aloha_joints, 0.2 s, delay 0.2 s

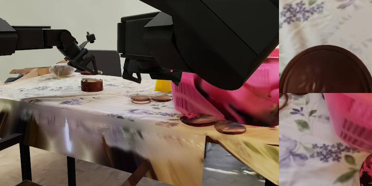R joints -16 45 56 -118 -40 -49 37, 390 -204 113, 75 13 -65, 17 -98 0, 100. L joints 38 -19 -24 58 29 -13 -49, 622 210 81, 60 -25 -76, -38 -92 1, 81. Camera -320 -555 250, 85 49 -21, 50 -87 0
[0.661, -0.329, -0.415, 1.020, 0.509, -0.232, -0.864, 0.81, -0.284, 0.788, 0.986, -2.068, -0.698, -0.849, 0.642, 1.00]

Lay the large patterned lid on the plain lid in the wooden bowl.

[0.679, -0.319, -0.427, 0.976, 0.498, -0.241, -0.841, 0.40, -0.284, 0.788, 0.986, -2.068, -0.698, -0.849, 0.642, 1.00]
